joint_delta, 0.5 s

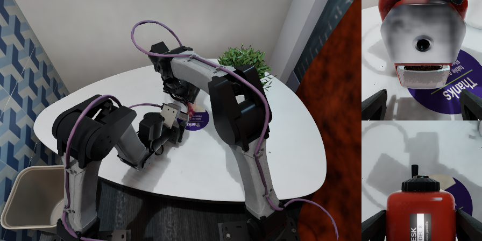R joints 28 125 104 -55 25 58, 454 -65 108, 40 -26 -88, -54 -84 0, 64. L joints -33 121 37 62 0 0, 392 -24 40, 78 -51 -37, -55 -84 0, 69. Camera -107 -19 718, 59 -3 -81, -6 -100 -1

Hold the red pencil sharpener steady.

R500501499498498501495 L500518523497501503491
